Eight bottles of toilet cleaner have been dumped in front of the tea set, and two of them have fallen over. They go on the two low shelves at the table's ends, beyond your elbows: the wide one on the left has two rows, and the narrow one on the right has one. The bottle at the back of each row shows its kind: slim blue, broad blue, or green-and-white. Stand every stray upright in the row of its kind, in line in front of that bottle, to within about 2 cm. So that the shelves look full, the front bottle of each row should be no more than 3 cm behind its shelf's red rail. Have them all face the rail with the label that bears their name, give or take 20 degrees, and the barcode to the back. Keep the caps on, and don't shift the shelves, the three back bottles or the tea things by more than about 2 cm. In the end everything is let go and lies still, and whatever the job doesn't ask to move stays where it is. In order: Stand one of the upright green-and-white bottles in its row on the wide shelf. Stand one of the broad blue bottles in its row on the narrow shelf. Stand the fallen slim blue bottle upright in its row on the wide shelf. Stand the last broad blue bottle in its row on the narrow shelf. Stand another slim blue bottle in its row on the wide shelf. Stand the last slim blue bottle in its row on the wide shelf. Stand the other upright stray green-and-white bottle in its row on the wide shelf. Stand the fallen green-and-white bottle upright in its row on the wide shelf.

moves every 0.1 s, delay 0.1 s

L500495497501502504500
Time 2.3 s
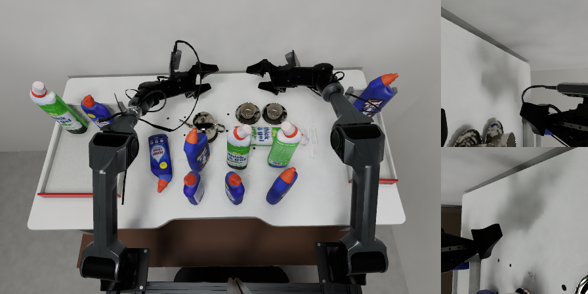C565 R524679397416540537546589509100 L491682399585526546531405496100

L501489493502503508500
L505476481502507517500
L509461470503509523500
L517451454502510528500
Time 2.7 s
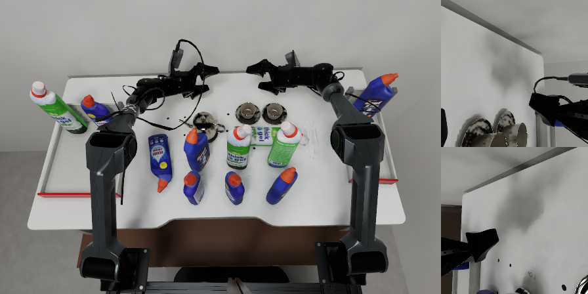C565 R524679397416540537546589509100 L491678395582539541546411493100

L523448443500510530500
L525451436499506529500
L524454433499502528500
L522457432501499525500
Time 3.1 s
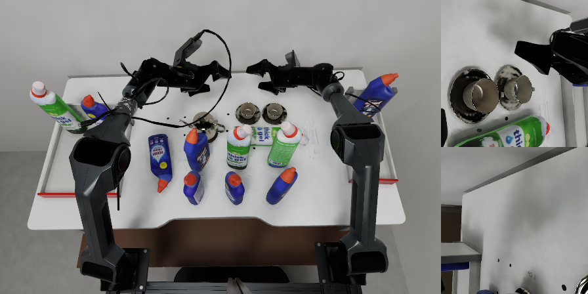C565 R524679397416540537546589509100 L499659372566568532574434487100

L520457433503496523500
L517459433507494520500
L515460432510493517500
L511469431513495517500
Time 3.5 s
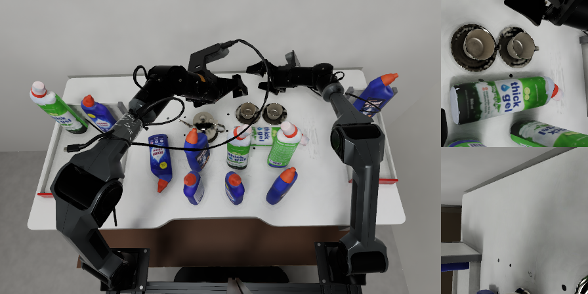C565 R524679397416540537546589509100 L505647352549579538587453486100

L507477433515495517500
L504495438517497518500
L502510442518497519500
L497522456519498519500
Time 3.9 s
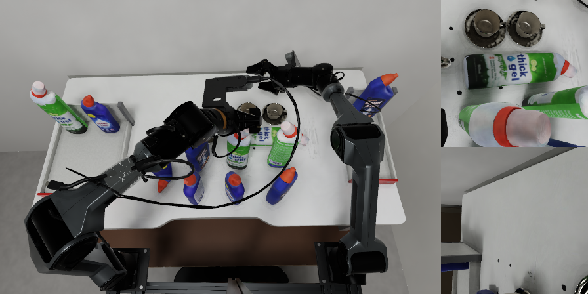C565 R524680397416540537546589509100 L508645327528579555596479480100

L494527470520497519500
L490521487517497515500
L489513497515497510500
L493506502509497505500
